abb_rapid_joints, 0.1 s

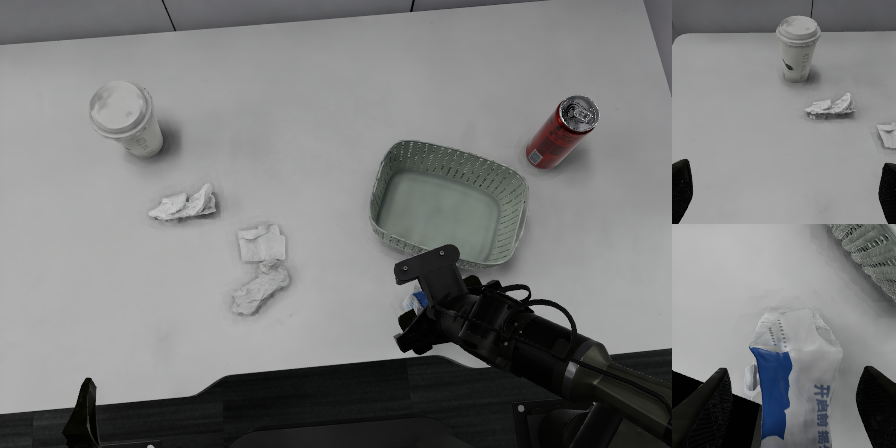R joints 48 80 -36 -11 40 31, 180 -140 86, 22 9 -97, 40 -92 0, 65. L joints -4 1 -28 3 61 0, 114 304 249, 86 -4 -50, -4 -100 0, 100. Camera 99 -2 859, 26 -2 -96, -9 -100 0
T_ROB_R: MoveAbsJ [48.1,79.6,-36.1,-10.7,40.1,31.3], vmax, fine, tool0;
T_ROB_R: g_MoveTo 65.1;
T_ROB_L: MoveAbsJ [-4.4,0.7,-28.5,2.6,60.9,-0.2], vmax, fine, tool0;
T_ROB_L: g_MoveTo 99.8;

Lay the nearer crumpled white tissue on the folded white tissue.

T_ROB_R: MoveAbsJ [48.7,76.7,-38.3,-9.9,45.0,30.7], vmax, fine, tool0;
T_ROB_R: g_MoveTo 65.7;
T_ROB_L: MoveAbsJ [-7.6,10.0,-30.6,1.8,59.2,2.5], vmax, fine, tool0;
T_ROB_L: g_MoveTo 99.1;
